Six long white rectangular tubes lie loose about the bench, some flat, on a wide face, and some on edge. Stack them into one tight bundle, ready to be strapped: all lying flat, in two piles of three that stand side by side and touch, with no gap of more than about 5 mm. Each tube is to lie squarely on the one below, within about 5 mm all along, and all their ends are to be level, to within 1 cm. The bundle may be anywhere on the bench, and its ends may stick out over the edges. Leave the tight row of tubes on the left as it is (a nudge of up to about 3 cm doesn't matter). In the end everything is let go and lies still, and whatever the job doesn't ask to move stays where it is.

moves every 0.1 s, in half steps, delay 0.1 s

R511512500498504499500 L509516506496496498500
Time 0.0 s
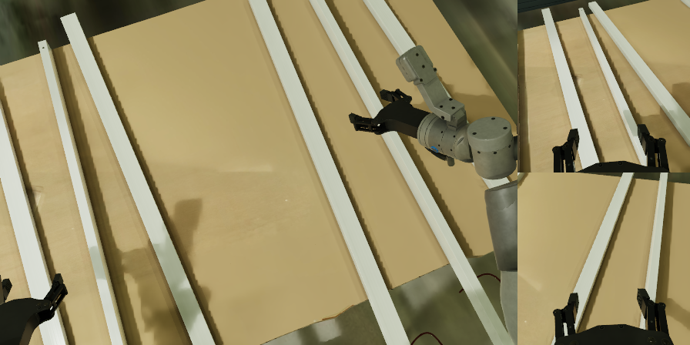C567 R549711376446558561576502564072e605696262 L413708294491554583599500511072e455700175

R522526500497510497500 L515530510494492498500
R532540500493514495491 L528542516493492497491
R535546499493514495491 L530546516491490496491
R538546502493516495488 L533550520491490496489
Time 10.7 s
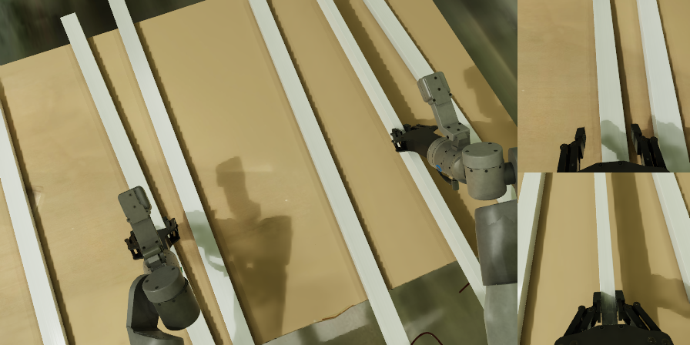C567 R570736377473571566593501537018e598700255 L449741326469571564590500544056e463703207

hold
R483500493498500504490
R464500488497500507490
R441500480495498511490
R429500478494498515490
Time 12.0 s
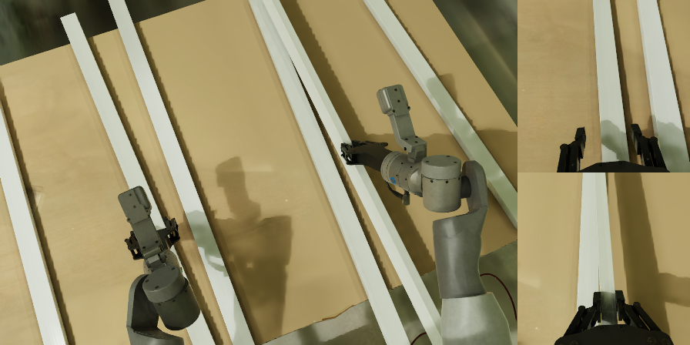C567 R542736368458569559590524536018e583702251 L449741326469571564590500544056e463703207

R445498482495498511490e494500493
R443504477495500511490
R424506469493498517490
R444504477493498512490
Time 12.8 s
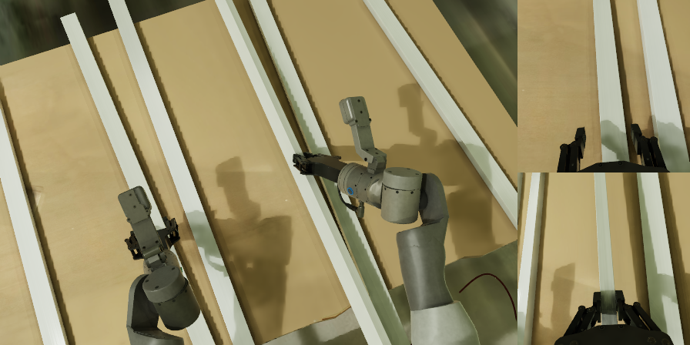C567 R518735360445563554584543534018e573702247 L449741326469571564590500544056e463703207

R449506477494498510490
R434502476495500513490
R423500471494498515490e488498493
R442498479495498511490e508502501
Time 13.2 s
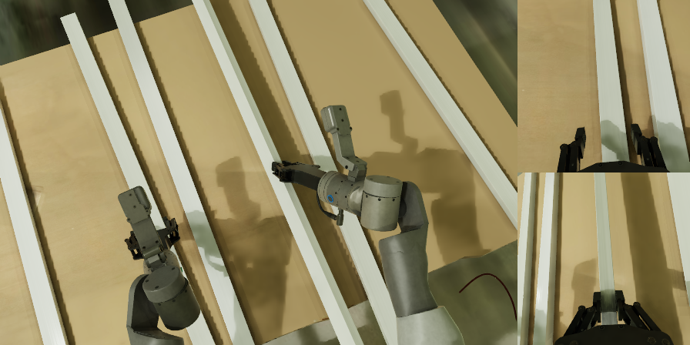C567 R507736356440561552580551533018e570702246 L449741326469571564590500544056e463703207

R456504482497498507490
R452506480495500511490
R438504473493498512490
R435504474493498512490e497498503
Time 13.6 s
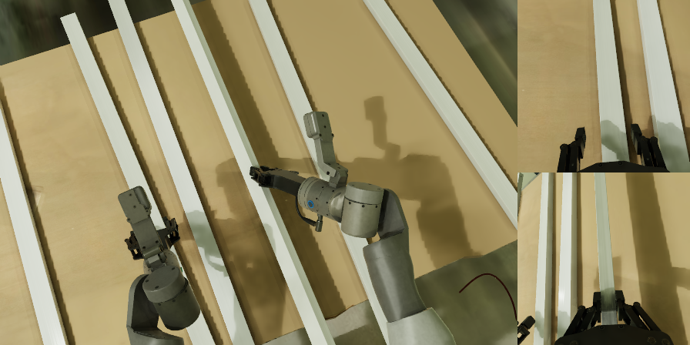C567 R497736353435557550575558531018e569702245 L449741326469571564590500544056e463703207

R438506477495498513490e504500506
R444514477496496509490
R456528480495498507490
R459532483497498507490
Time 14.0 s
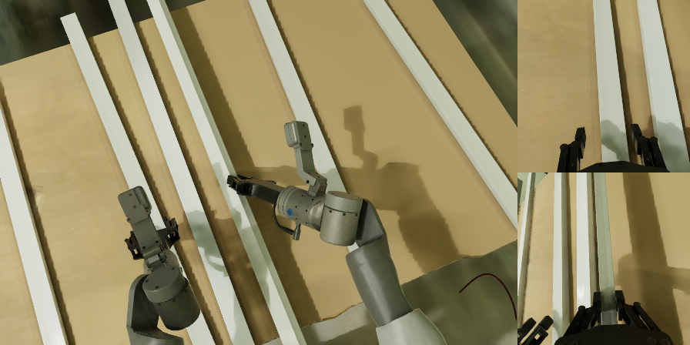C567 R486738349431554548571564529018e569701246 L449741326469571564590500544056e463703207

R474536489498498506490e525502519
R484538491e533504524
R500526496501498498514
R498506495498498499509
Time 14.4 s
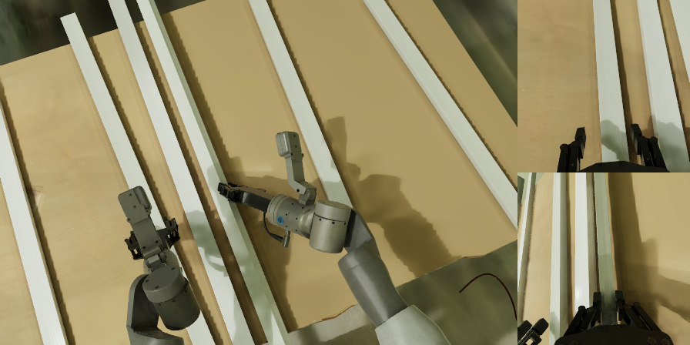C567 R482745348429552547568567529018e572702249 L449741326469571564590500544056e463703207

R499494497500498500521
R504494500500500500514e532502517
R509488499500500500520e539502520
R515484500502498496513
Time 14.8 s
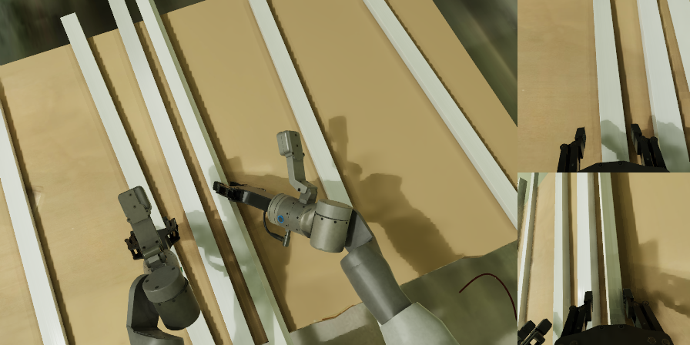C567 R483743349428551547568568528040e574702250 L449741326469571564590500544056e463703207

R522488500501498492509
R537500500504500484500
R553508502506502479500e545502505
R558508502506502479500e553500508
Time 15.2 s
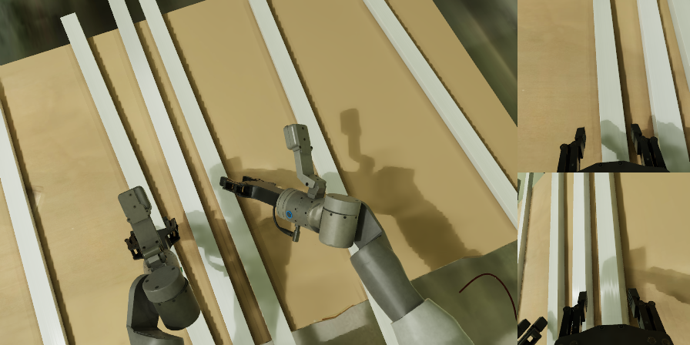C567 R488740350432555549572562530051e579702251 L449741326469571564590500544056e463703207

R560508501508500475500
R556506499507500477500
R556506499507500477500
R560508501507500477500
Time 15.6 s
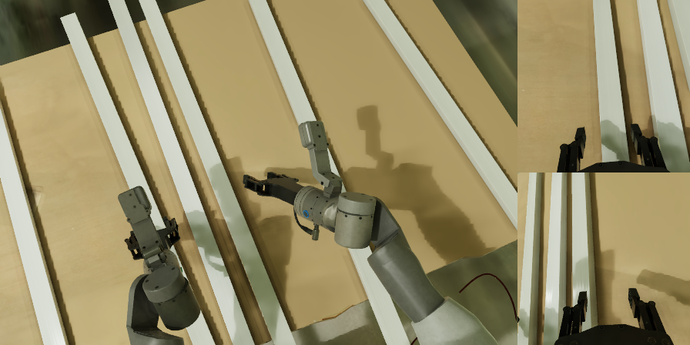C567 R500740352442562554581548532051e587702252 L449741326469571564590500544056e463703207

R558508500507502477500
R560508501507502477500
R558508500506500479505e533496498
R559508502507502477505
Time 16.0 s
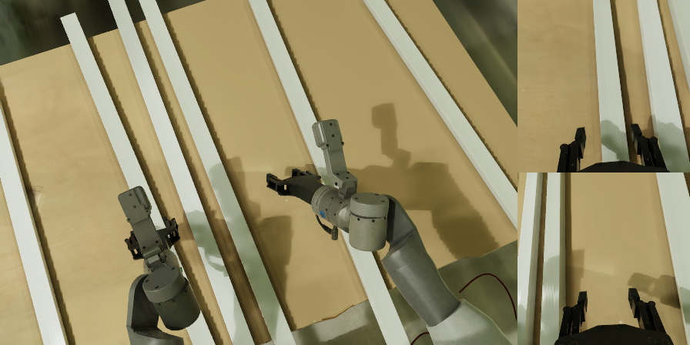C567 R512740354453566558588533533052e593702251 L449741326469571564590500544056e463703207

R558508500507502477505
R556506499507500477500
R556508499505500478500
R546508499505502483500
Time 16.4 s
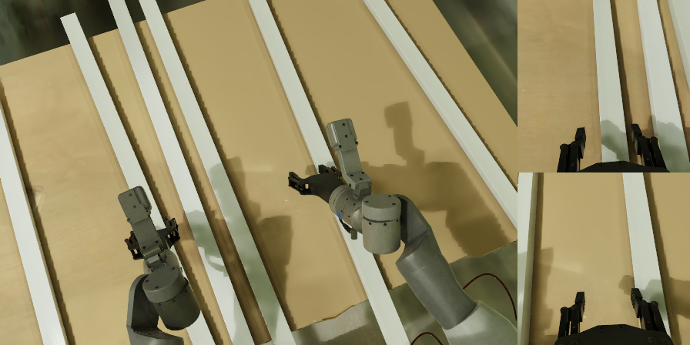C567 R524740355464569563593517534057e598701251 L449741326469571564590500544056e463703207

R538508498504502484500
R521508496502500490500
R517506496501498492500
R519508497501500492500
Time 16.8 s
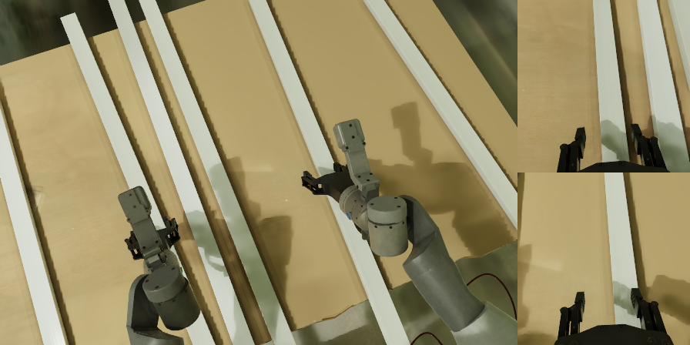C567 R531740356471570566594509533057e601701251 L449741326469571564590500544056e463703207

R519508495501500492500
R516508493500500494500
R517508496500500494500
R517508496499500491500e515494506
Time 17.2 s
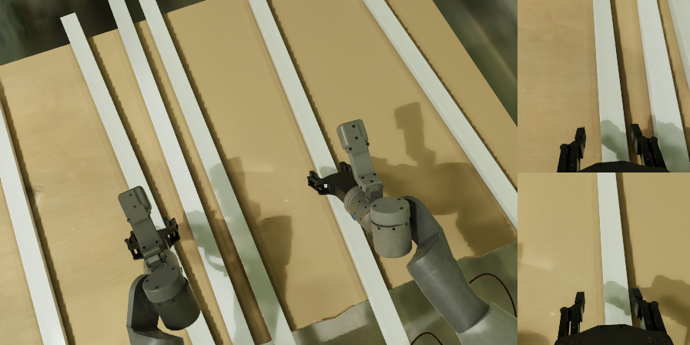C567 R534740356474570567594504533057e603700251 L449741326469571564590500544056e463703207

R519508497499500491500e517494507
R510504497
R503504497
R500506496
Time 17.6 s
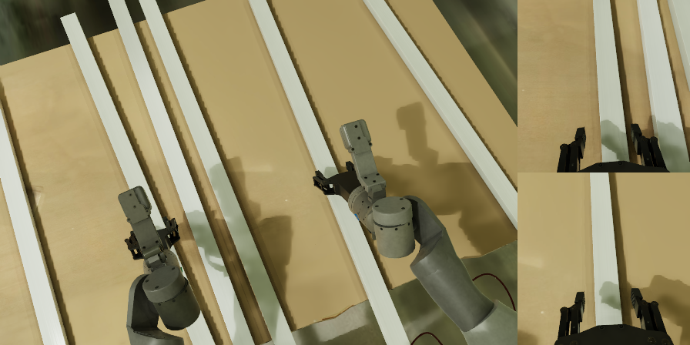C567 R536740357476570567595501532057e605699252 L449741326469571564590500544056e463703207

R500506494
R500506494
R500506496
R499504497
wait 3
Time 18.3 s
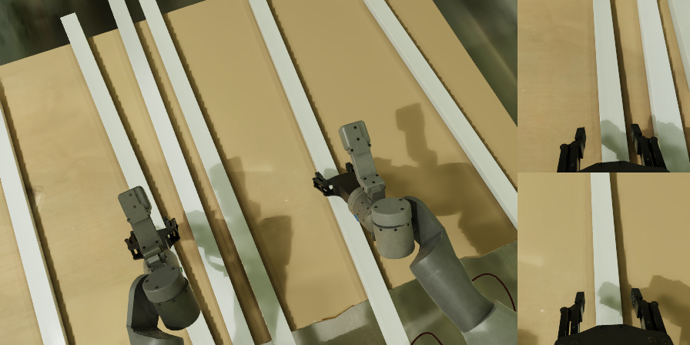C567 R536741356477571567594500533057e605699252 L449741326469571564590500544056e463703207

R501512498 L504512502
R501524498 L509522504
R501536498 L511534505
R502540501 L511538505
R503536499 L508536501
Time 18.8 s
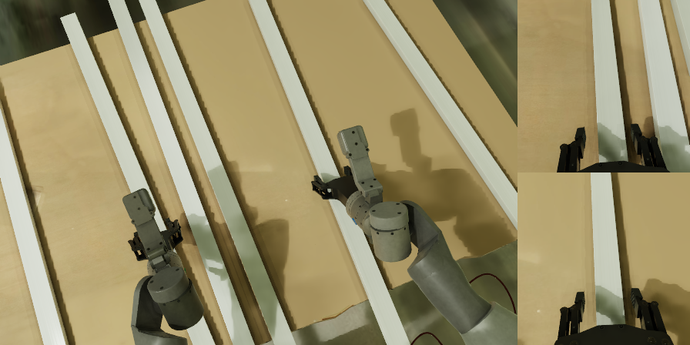C567 R536746356476570567595501533057e605699252 L450746327469571564590500544056e464703207

R503528499 L506530500
R502514501500500500460 L504518500500500500460
R502506501500500500460 L503508499500500500460
R500500500502500501460 L504502500500500500460
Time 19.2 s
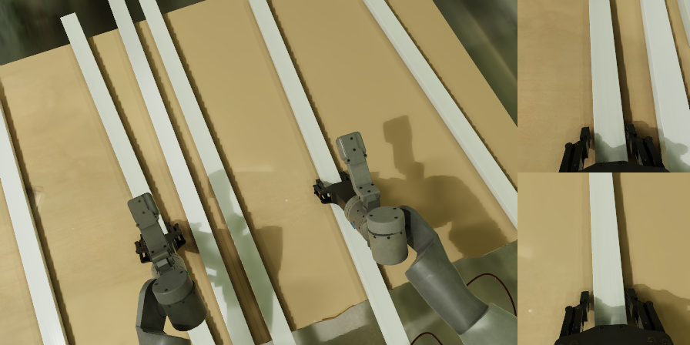C567 R536750356477571567595501533041e605699252 L450751327469571564590500544041e464703207

R500500500502500501465 L503502499500500500466
R500500500500500500465 L503502499500500500465
R500500500500498500465 L503502499500500500465
R500486500 L503488499
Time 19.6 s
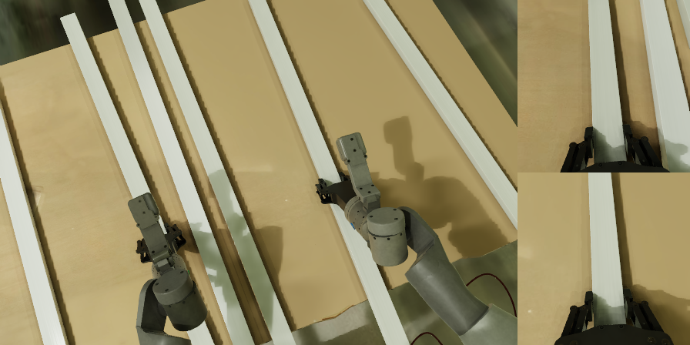C567 R536750356477570567595500533036e606699251 L450751327469570564590500544036e464703207

R500472500 L503474499
R499450502 L501452503
R501436507 L498436506
R499454508 L497452507
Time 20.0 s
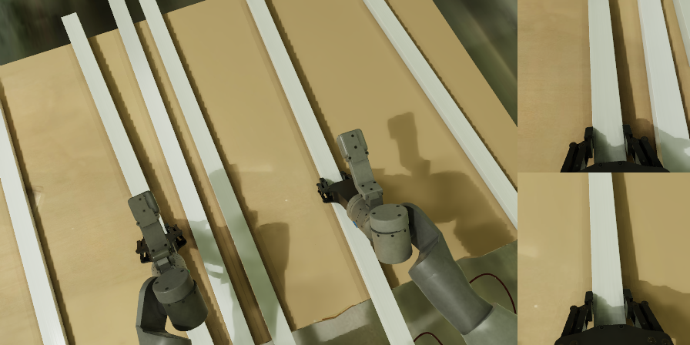C567 R537745355476571566594500534036e606699251 L451746326469572563590501544036e464703207

R497478507 L497474507
R498492506 L497490503
R500492506 L497492503
R500492504 L497492503
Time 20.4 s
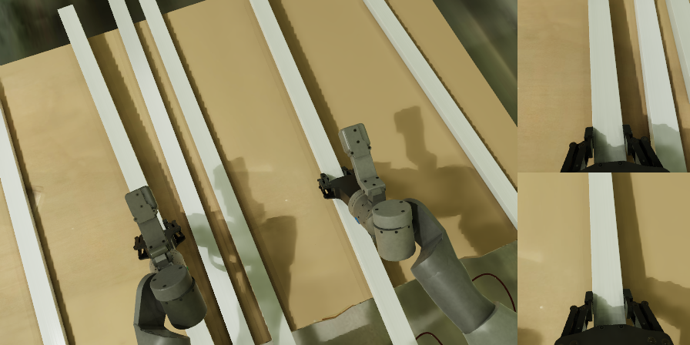C567 R537742355476571566594500533036e606699251 L451742326469571563590500544036e465703207

R498494504 L497492503
L498494504
L499496502
L499496502
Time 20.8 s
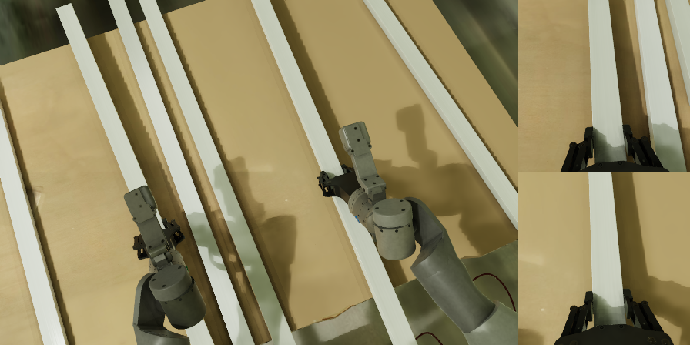C567 R536741356476570567594500533036e606699252 L451742327469571564590500544036e465703208

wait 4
L508500512
L519500523500502500490
L530500532500504500490
L536500534500506500490
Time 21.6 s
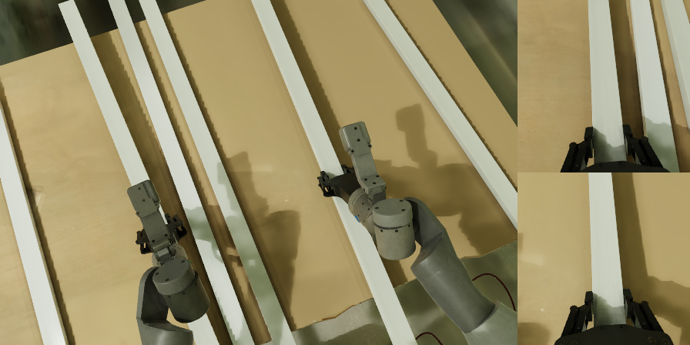C567 R536741356476570567594500533036e606699252 L453741330469571564590500543036e466703210

L540500534
L541500532500506500490
L527500519e492490520
L522502515e486490518
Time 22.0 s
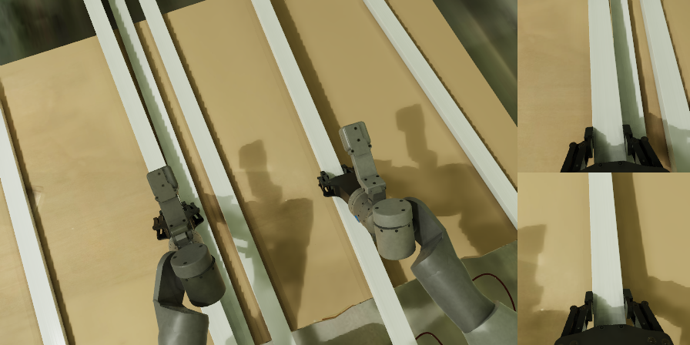C567 R536741356476570567594500533036e606699252 L460741336472571565592499540036e468701216

L517502516
L526502517499504502490
L519502512
L511506509
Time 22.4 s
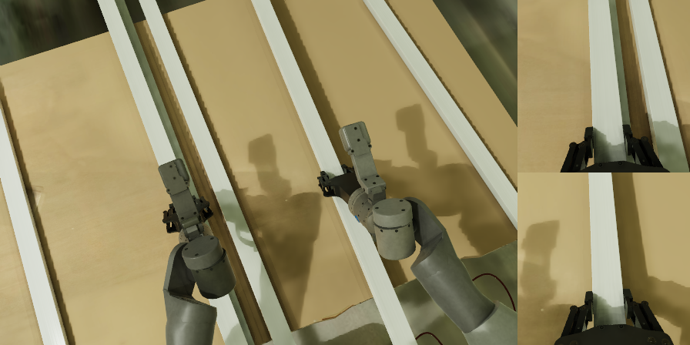C567 R536741356476570567594500533036e606699252 L464741339473571565592500539036e467700219

L512510507e487494510
L514510508e485492511
L508508507
L508508507499502502490
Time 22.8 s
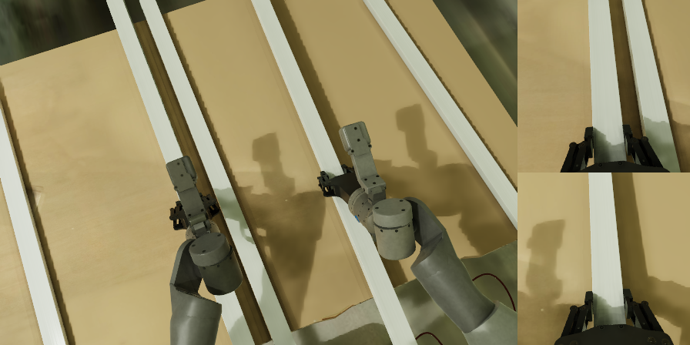C567 R536741356476570567594500533036e606699252 L467742340473571565592500539036e466699221

L510510506
L507506503
L504504502e491498501
Le489498500
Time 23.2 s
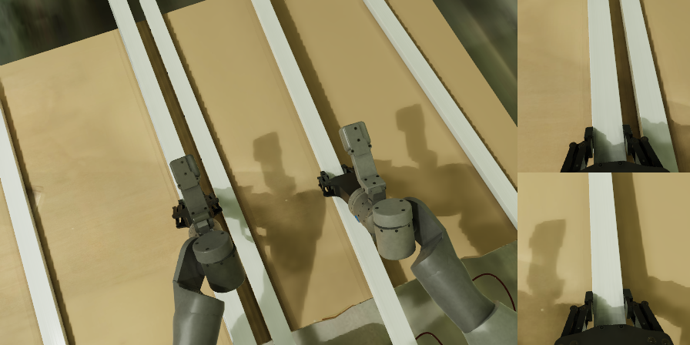C567 R536741356476570567594500533036e606699252 L468743341473571565593500538036e466698222

hold
L496502498
L497504497
L499504497
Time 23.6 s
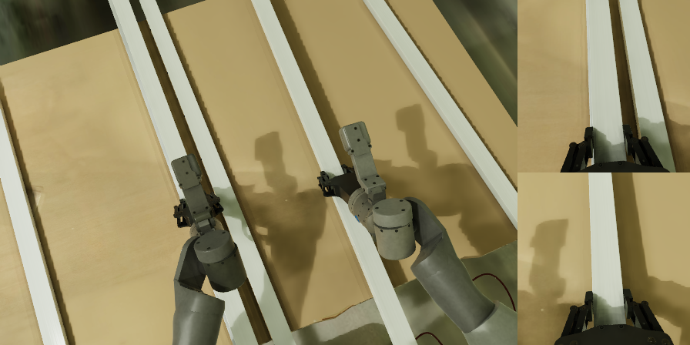C567 R536741356476570567594500533036e606699252 L468743342473571565593500538036e465698223

hold
hold
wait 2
L497504503
L495506507
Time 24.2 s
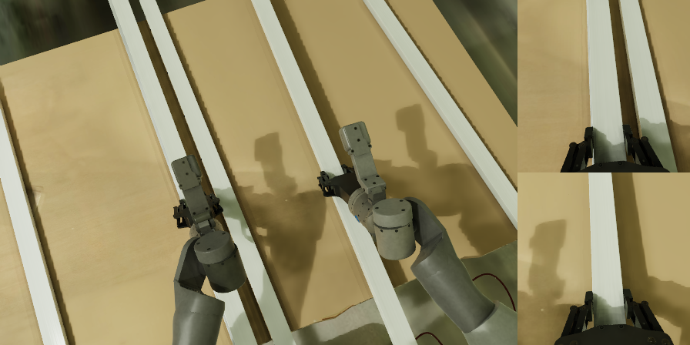C567 R536741356476570567594500533036e606699252 L468744341473571565593500538036e465698223

L495508507
L498508504
L501508503e486494503
L501506503e483494504
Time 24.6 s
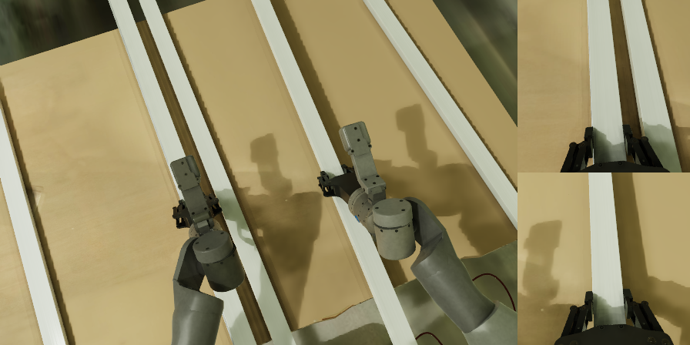C567 R536741356476570567594500533036e606699252 L468746342473571565592500538036e465697223

hold
hold
hold
hold
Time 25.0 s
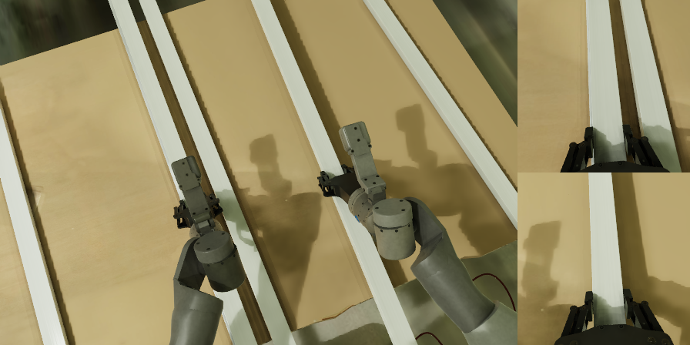C567 R536741356476570567594500533036e605699252 L468746342473571565593500538036e463697224

R484500496 L498500499500500500514
R466500493 L498500499500500500513
R448500490 L500500500500500500512
R444500490500498500490
R441500491
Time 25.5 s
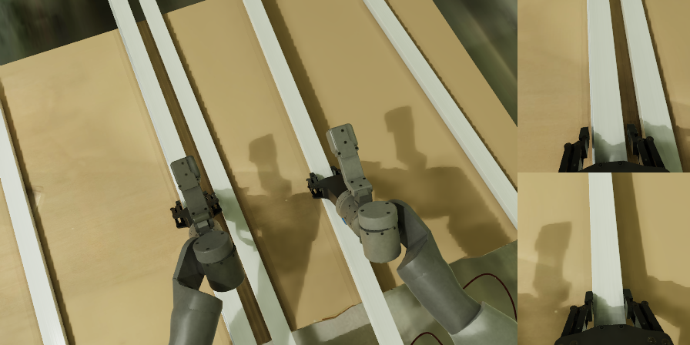C567 R530741355476570567594500533036e600700252 L467746342473571565593500538048e463697224

R441500491500496500490 Le486494503
R439498490 L501482498e483492504
R442498489500496500490 L496460500
R440498489 L486454497
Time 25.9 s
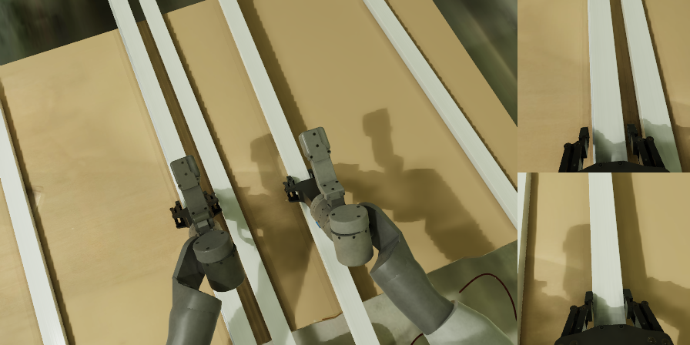C567 R518741353475570567594500535036e593701254 L468744342473571565593501538048e461696224

R441500491 L470458490
R439500490499498502490 L452476480
R440500489e470494520 L447494476
R444498490500496500490e473492524 L444504473
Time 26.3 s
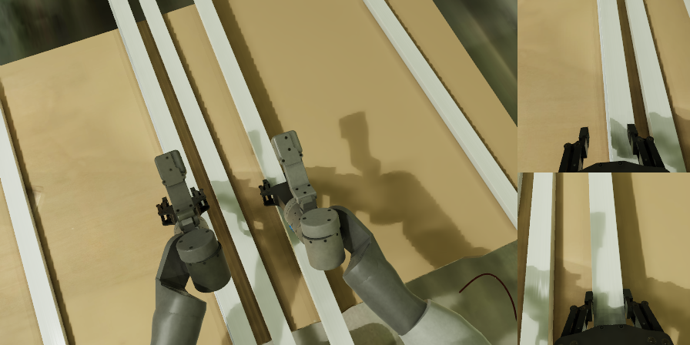C567 R507741351474570566593501536036e585701255 L461737340473570566593500538048e457695222

R441498491 L444504473
R441498491 L444502473
R440498489500496500490 L444502473
R441500491 L444502473501498498505
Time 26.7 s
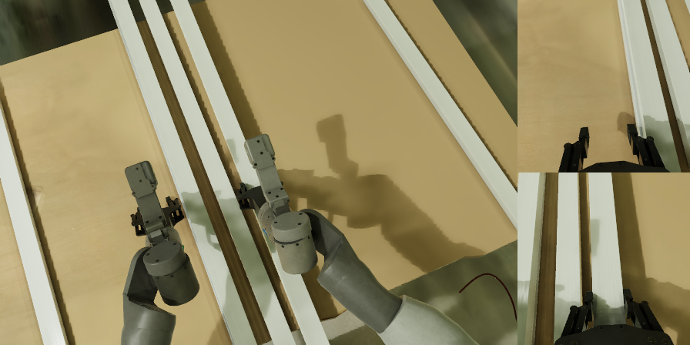C567 R495741349473570566593500538036e578700258 L450737335473570566593500538048e450695216

R441502491e470486527 L446504474501498498505
R445510491e474484528 L444504473
R451514493501496498490 L444502473e480496470
R472512495 L444502473e482496471
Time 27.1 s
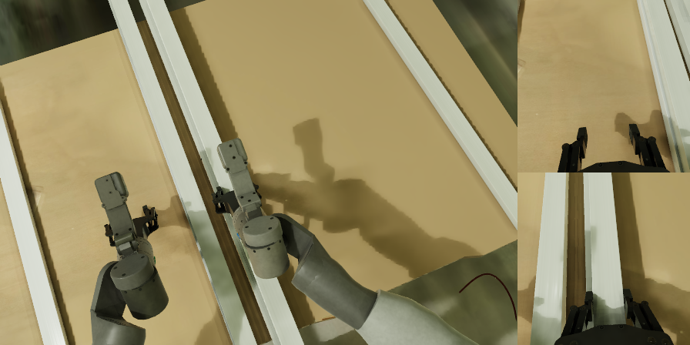C567 R484742347472570566592500539036e572698262 L439737330473570566593500538052e444693210

R486504497 L446504474
Re511494520 L444502473498498499500
Re514492523 L442502472
R503498503 L444502473
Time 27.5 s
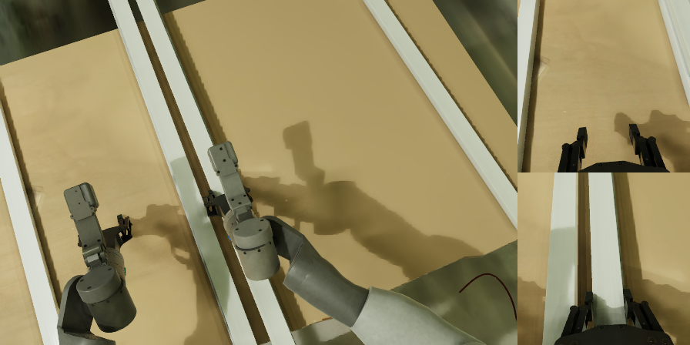C567 R481744346472571565592501539036e570696264 L428737326473570566592500538052e439692204

L444502473
L444502473500496500505
Re513494520 L443502475500496500505
Re514492523 L443504475
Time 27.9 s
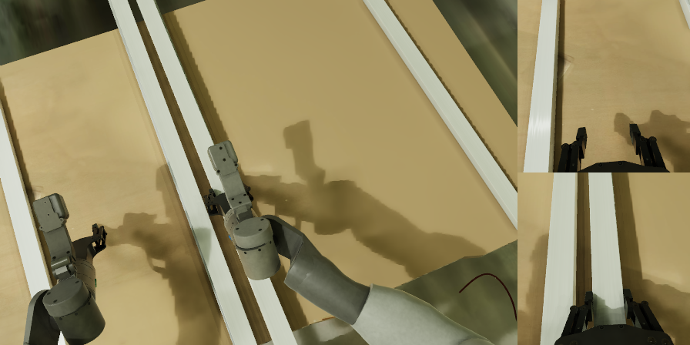C567 R481743346472571565592501539036e571696265 L417737321472570565592500539055e434689199

R504496506 L441502474
L442502472
L442504472e487488478
L464504481e496496488
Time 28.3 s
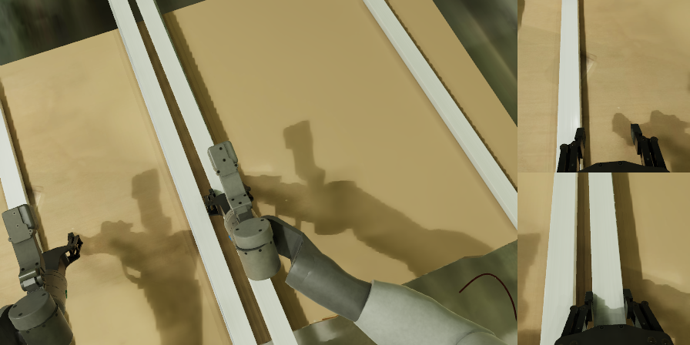C567 R482743347472570565592500540036e572695268 L406737316472570565592500539057e430685195

Re511490522 L470506484
Re513490522 L469506485
R500498504 L462506482
L477504488
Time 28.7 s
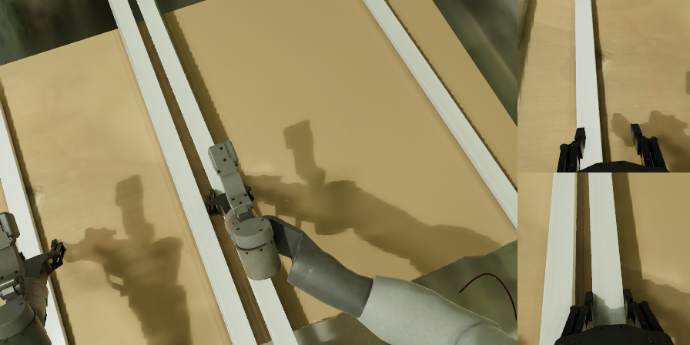C567 R482743347472570565592500540036e574694270 L399738313472570565592500539057e429684192

L484508491
L488512493
Re510492517 L486516492
Re510492519 L490516494
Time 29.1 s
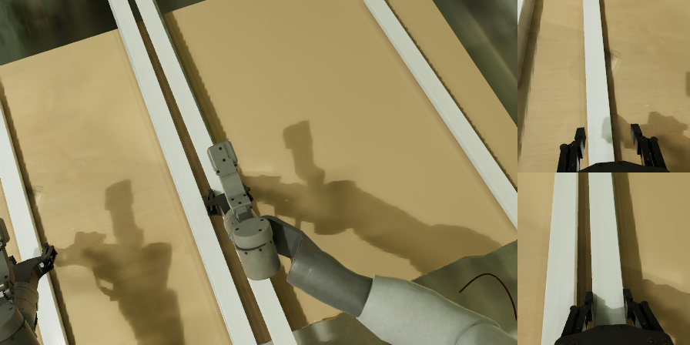C567 R481743346472571565592501540036e574694271 L396739312471570565592500540057e428683191

R503498503 L490514492
L491514494
L491514494
L495510496
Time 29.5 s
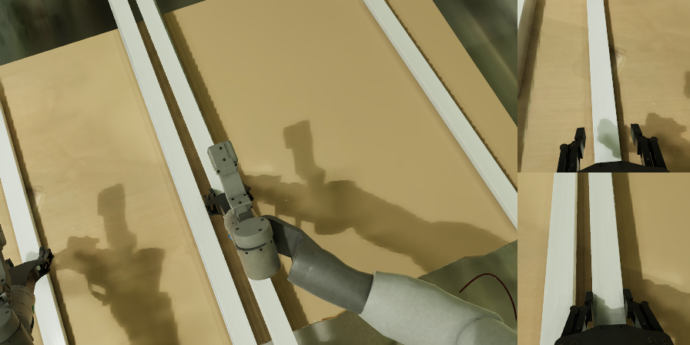C567 R482743347472570565592500540036e574693272 L394741311471570565592500540057e427682191

L499504497
hold
hold
hold
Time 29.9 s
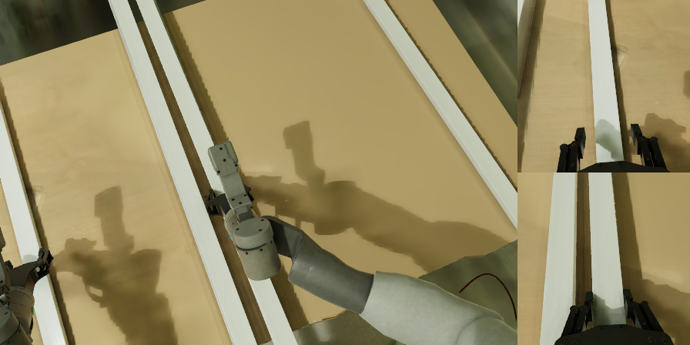C567 R482743347472571565592500540036e575693273 L393742311471570565592500540057e427682191

hold
R499502502 L501512498501498498500
R500502506 L501522498
R500504506 L503538499
R498504504500502500490 L504542500
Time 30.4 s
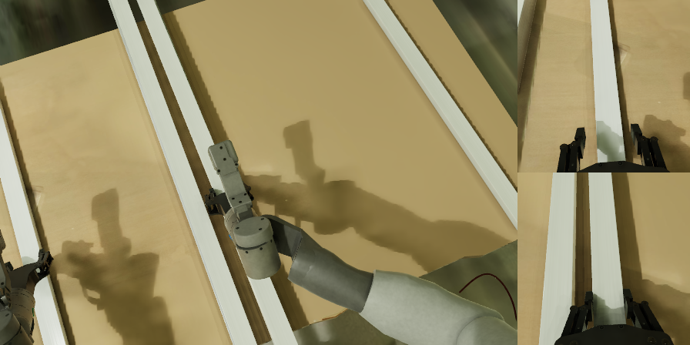C567 R482744347472571565592500540036e574693273 L393744311471570565591500541057e428683191

R499508502 L504538500
R497512501e502494512 L502528501
R498510499e505492515 L504516502498500499460
R501506503 L502504501500500500460
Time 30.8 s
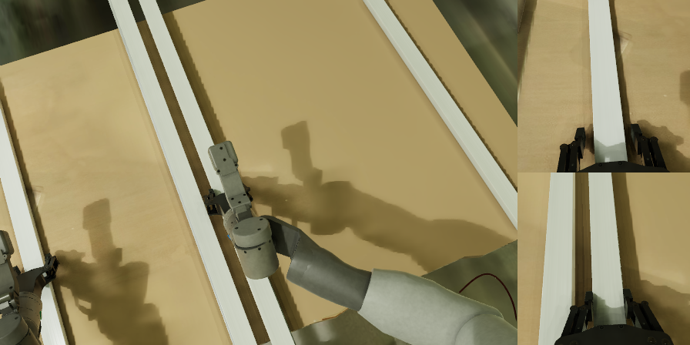C567 R481745347472571565592501539036e574692274 L393751310471571565591500541051e429684192

R501504503 L501500503500500500460
L501500503500500500465
L501500503500500500465
L502500501500500500465
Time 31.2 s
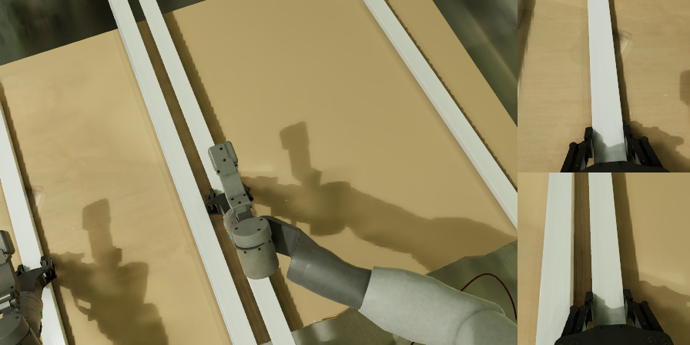C567 R482746348473571565592500539036e574691275 L393751310471571565591500541036e429684192

L502488501
L502478501
L499462502
L495454502
L494456504
